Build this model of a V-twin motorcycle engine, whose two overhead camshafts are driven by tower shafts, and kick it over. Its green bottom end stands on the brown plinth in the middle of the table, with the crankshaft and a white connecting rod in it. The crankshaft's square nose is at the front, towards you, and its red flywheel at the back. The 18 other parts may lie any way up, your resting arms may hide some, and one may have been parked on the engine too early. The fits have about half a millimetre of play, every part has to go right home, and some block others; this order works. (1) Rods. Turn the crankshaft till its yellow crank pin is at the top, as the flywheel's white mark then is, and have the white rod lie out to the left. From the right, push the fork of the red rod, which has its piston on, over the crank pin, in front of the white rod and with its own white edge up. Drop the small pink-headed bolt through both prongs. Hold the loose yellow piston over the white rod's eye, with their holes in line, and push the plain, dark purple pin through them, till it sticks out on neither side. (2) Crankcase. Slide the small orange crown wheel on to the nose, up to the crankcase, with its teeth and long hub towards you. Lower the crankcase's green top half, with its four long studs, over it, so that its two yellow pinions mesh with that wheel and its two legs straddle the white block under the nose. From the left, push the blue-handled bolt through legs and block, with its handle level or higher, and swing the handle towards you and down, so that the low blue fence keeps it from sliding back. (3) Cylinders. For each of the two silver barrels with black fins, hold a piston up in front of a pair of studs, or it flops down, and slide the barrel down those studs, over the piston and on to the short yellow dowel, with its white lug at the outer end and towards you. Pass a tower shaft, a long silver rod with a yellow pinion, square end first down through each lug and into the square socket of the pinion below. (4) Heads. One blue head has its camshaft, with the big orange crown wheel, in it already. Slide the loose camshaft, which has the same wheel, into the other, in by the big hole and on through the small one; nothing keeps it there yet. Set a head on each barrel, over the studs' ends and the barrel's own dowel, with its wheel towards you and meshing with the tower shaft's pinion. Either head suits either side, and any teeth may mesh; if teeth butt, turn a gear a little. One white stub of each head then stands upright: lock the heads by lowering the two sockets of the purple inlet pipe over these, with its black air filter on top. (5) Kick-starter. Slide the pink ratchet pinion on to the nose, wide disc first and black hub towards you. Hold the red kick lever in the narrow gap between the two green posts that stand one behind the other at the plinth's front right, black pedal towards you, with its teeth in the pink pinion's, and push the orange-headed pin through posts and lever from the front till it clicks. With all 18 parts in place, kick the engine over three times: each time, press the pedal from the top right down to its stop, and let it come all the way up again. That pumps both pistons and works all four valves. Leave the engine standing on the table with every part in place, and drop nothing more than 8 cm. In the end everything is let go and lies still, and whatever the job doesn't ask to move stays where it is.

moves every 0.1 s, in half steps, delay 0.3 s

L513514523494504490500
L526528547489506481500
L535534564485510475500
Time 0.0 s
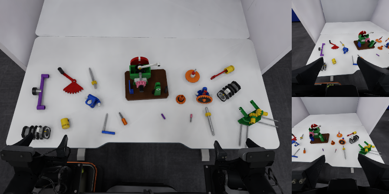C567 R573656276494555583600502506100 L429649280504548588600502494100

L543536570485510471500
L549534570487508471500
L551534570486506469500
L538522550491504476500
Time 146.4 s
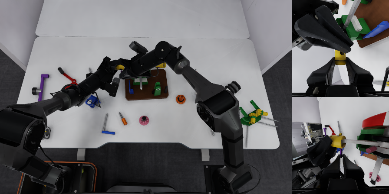C567 R479676346427568495568573504006 L475675359551537578474593473032

R496492510
R498492510
R500492510
R501492512
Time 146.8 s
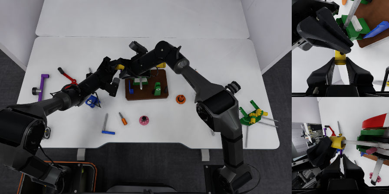C567 R478676347427568495568573503007 L475675359551537578474593473032

R499492512
R501494512
R501494512
R501494512
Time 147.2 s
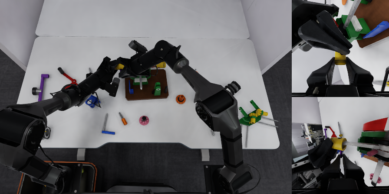C567 R478676348427568495568573504007 L475675359551537578474593473032

R501494514
R501494516
R499494518
R499494520504504502494
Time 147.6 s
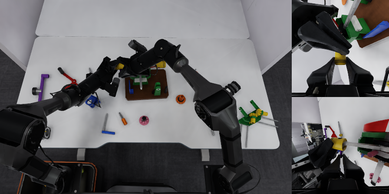C567 R478675348427568493568573504007 L475675359551537578474593473032

R500500500500500500494
hold
hold
hold
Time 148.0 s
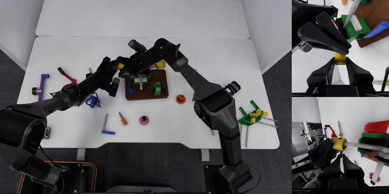C567 R478675348427568492568573504007 L474675359551537578474593473032

hold
R500498498
R498498496
R498496492
R498490492
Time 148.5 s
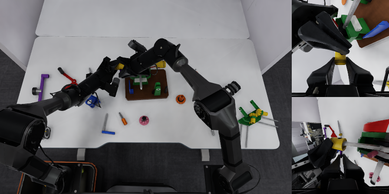C567 R478676348428569492568573504007 L474675359551537578474593473032

R498482492508502504494
R498478492510504506494
R496478494510502506494
R492480498508502506494
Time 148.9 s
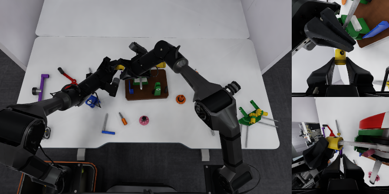C567 R479678346428569492570572502007 L474675359551537578474593473032

R492482498504500504494
R492482498
R492482498
R492482498
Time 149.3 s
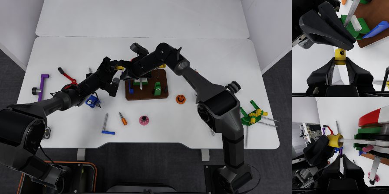C567 R479677346428569496569572503007 L474675359551537578474593473032

R494486500
R496490500
R500494500
hold
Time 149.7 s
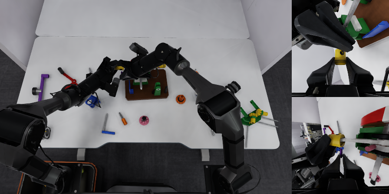C567 R479676346427569496568573504007 L474675359551537578474593473032

hold
hold
hold
R500502502
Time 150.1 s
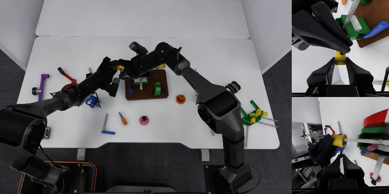C567 R478675346427568496568573505007 L474675359551537578474593473032

R500502506
R500502508
R502506510
R504514506
R504518504
R504518502
R504518502
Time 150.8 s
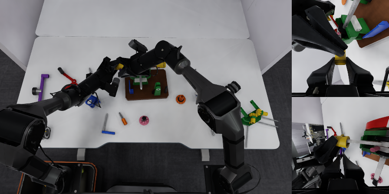C567 R478673347426567498567574506007 L474675359551537578474593473032

R504518502
R504516502
R504514502
R504508502
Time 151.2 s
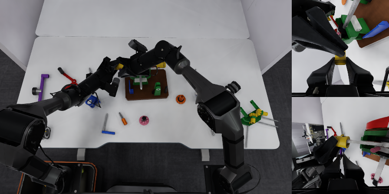C567 R477673347426567497567574505007 L474675359551537578474593473032

R504504504
R502502502
hold
hold
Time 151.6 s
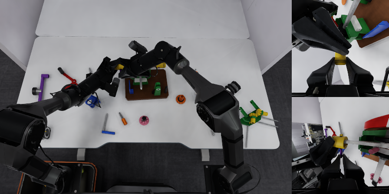C567 R478675347427568496568574504007 L474675359551537578474593473032

hold
R502502502
hold
R502500504
R500500506
R500500506
R500500506
R500500508
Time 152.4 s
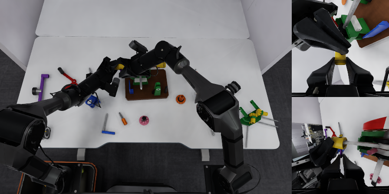C567 R478675348427568496568573505007 L474675359551537578474593473032

R500500508
R500498508
R500498508
R500498508
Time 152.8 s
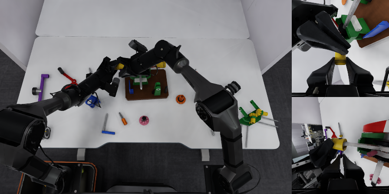C567 R478675348427568496568573505007 L474675359551537578474593473032

R500498508
R502498508
R500498508
R500498508
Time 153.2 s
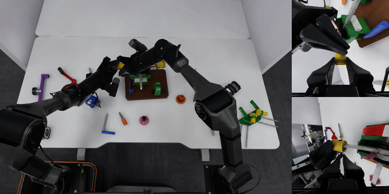C567 R478675350427568496568573504007 L474675359551537578474593473032

R500498508
R502498506
R502498504
hold
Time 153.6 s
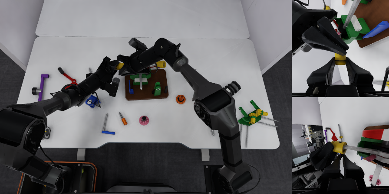C567 R478675350427568496568573505007 L474675359551537578474593473032

R502498504
R502498504
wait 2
R500498502500502500514
R500498502500502500513
R500498502502502500509
hold
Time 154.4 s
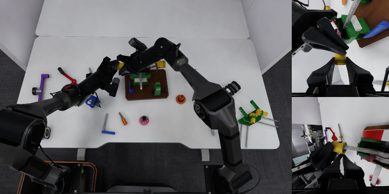C567 R478675350427568495568573504009 L474675359551537578474593473032

hold
R498498498
hold
hold
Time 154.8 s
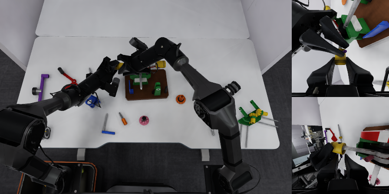C567 R478675351427568496568573504018 L474675359551537578474593473032

hold
hold
hold
hold
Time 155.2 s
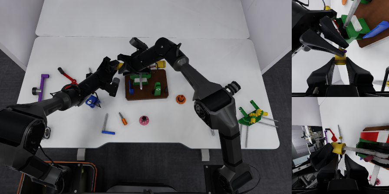C567 R478675351427568497568573504018 L474675359551537578474593473032

hold
R510492492
R519486485
R521478485508494502500
R518476491516488503500
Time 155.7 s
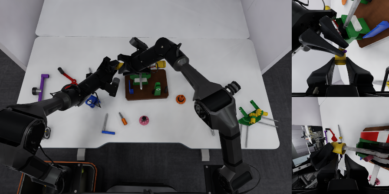C567 R479675351427568497568573504018 L474675359551537578474593473032

R512478499524480505500
R508480504530476507500
R506482508534472506500
R504482510536470506500
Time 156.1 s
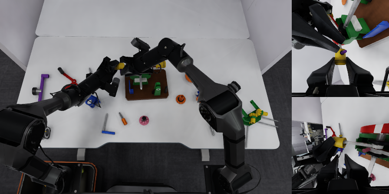C567 R482672348427569497568572515018 L474675359551537578474593473032

R503484512536472506500
R503480514536472506500
R499480516536474506540
R499480518536474506540
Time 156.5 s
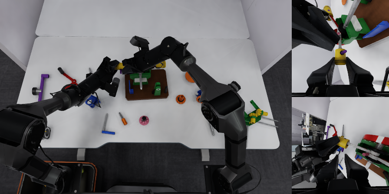C567 R483671350426568499562568540018 L474675359551537578474593473032

R495484518536474506539
R495488518536474506519
R491498518536472504507
R489506519536472504500
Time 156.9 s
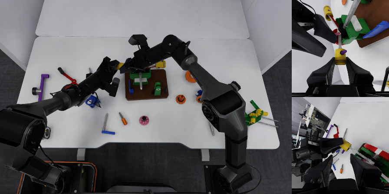C567 R483668352425566501552558562064 L474675359551537578474593473032

R489514519538472502500
R489520517538470502500
R489522515536472502500
R489520513530474503500
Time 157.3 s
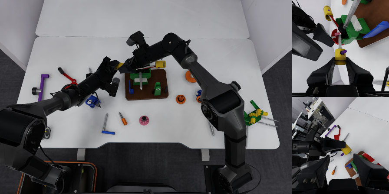C567 R482668354424565503539543581071 L474675359551537578474593473032

R488518511524480503500
R490516508524478503500
R490516508528476503500
R492514508522480503500
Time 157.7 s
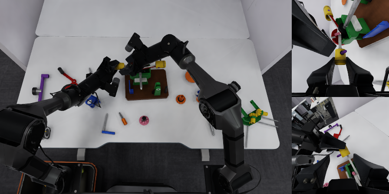C567 R481671355424564503525526593071 L474675359551537578474593473032

R494512508526478503500
R494510508528476503500
R496504508530476503500
R496502508526478503500
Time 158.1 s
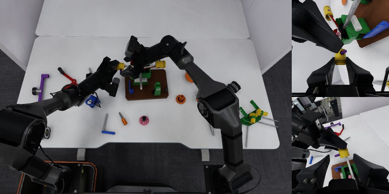C567 R481673356423564502512511599071 L474675359551537578474593473032

R496502506514486503500
R496502506506494504500
R498502502
R498504502
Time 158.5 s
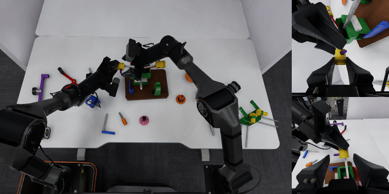C567 R481674357423564503499495600071 L474675359551537578474593473032

R498504502
R498504502494502502500
R498504500
hold
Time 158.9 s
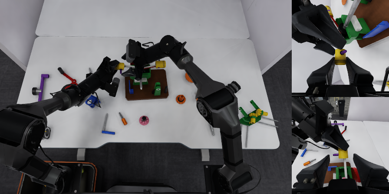C567 R480673357422563503498493600071 L474675359551537578474593473032

hold
hold
hold
hold
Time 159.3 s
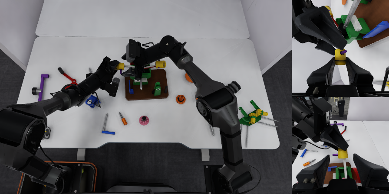C567 R480674357422563502499494600071 L474675359551537578474593473032

R492506500
R486510501
R486512499
R486512499
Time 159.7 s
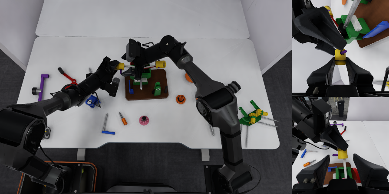C567 R480674358422562503499495600071 L474675359551537578474593473032

R482510495
R482508497
R482506497
R482506499
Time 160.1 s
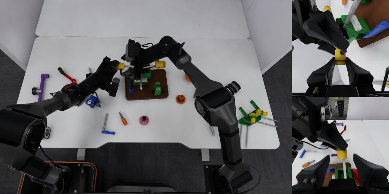C567 R479676358422563502499496600071 L474675359551537578474593473032

R484506501502500500489
R488504501502500500489
R490502500502500500494
R492500502
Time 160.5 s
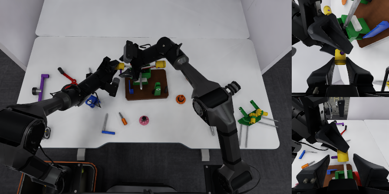C567 R477677358422563501499496600066 L474675359551537578474593473032

R494500502
R496500500
hold
hold
